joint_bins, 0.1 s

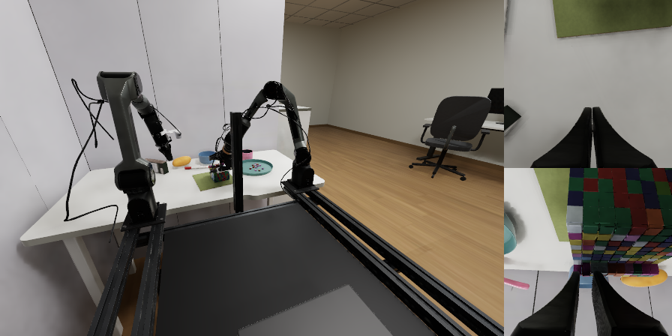R joints 61 110 -49 -88 37 -50, 301 -32 85, 71 8 -70, -12 99 0, 12. L joints -4 102 -66 -16 61 89, 315 217 136, -1 -25 -97, -100 -5 3, 0. Camera -613 165 442, 85 -34 -39, -37 -93 0

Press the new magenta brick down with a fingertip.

130 123 128 136 129 120 27 128 128 128 128 128 128 0
